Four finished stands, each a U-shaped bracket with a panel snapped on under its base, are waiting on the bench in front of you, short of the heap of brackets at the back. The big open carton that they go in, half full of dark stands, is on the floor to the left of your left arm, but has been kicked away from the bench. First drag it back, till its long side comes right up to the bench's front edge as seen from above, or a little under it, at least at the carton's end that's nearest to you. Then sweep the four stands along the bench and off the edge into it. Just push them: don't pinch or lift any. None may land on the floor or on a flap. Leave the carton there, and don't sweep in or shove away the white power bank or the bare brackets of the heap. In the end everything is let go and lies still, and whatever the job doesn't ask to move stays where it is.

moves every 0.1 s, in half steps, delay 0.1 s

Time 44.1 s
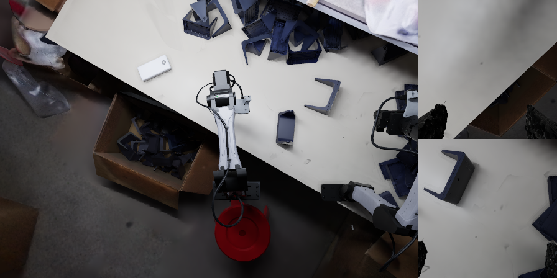C582 R620723290497588547600503501094 L485756301493600505508506400062

L606490474501498478500
L604490474501498478500
L603490472499498478500
L601490472499498478500
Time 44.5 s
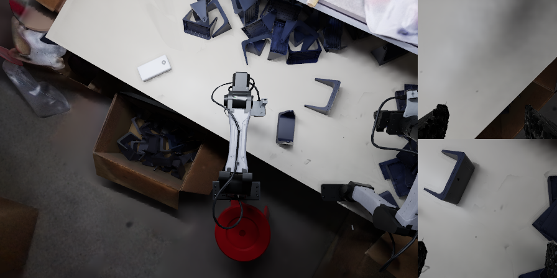C582 R620723290497588547600503501094 L501756299497600505503505400061

L602490474499498476500
L601490472497498476495
L601488472497496476495
L604488474497498476495
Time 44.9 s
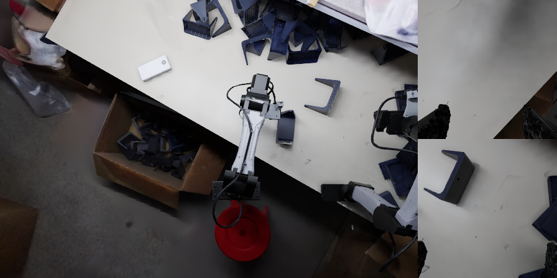C582 R620723290497588547600503501094 L515756296502600504498504400058

L604490476497498476500
L604490480497498476500
L605488486497498476500
L608490492497498474500
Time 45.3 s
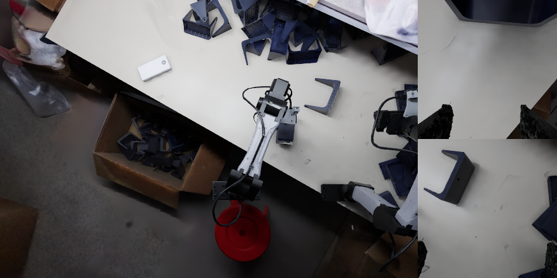C582 R620723290497588547600503501094 L529756292507600502494502400055

L610492493497498474500
L612496493495498474500
L610494497497498474500
L589492504499496476500
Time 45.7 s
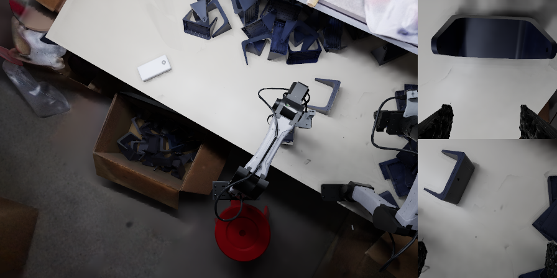C582 R620723290497588547600503501094 L543756288511599499490500400055

L577490505499494478494
L571490506499494478494
L571490508499496478500
L567492504497498478500
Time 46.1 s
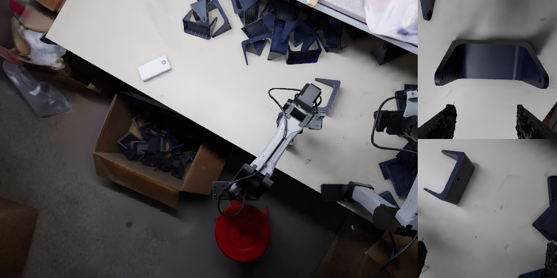C582 R620723290497588547600503501094 L551756287514599499489500401049

L561492507498498480500
L555492508500496480500
L553492506500496480500
L551492506500498480500
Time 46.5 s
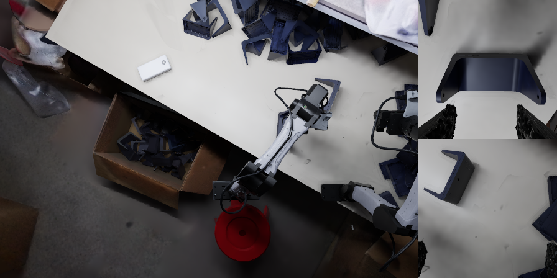C582 R620723290497588547600503501094 L556756287516599498488500401049

L551492506498498480500
L551492508498498480500
L545492509498498482500
L539490508500496482500
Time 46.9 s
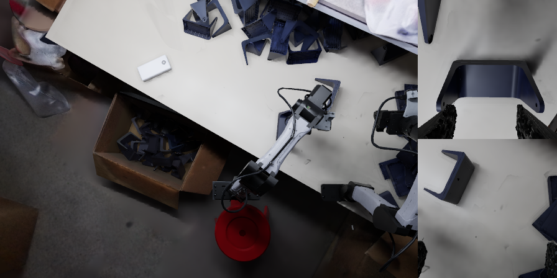C582 R620723290497588547600503501094 L559756286517599498488500401049

L535490508500496482500
L533490508500496482500
L533490508500496482500
L533490506500496482500
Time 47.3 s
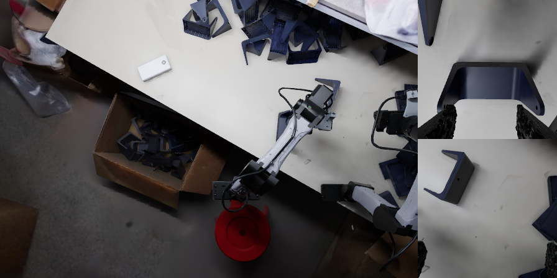C582 R620723290497588547600503501094 L559756286518598497488499401049

L527492507498498486500
L521494504499498490500
L512496503499500494500
L506500501
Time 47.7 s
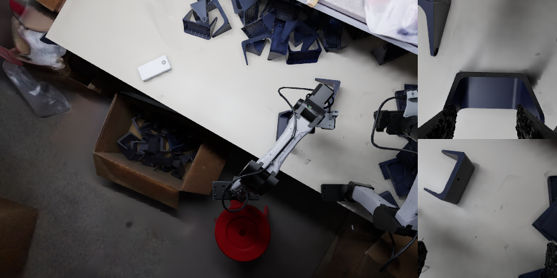C582 R620723290497588547600503501094 L563755287524597497490500401049

hold
hold
hold
hold
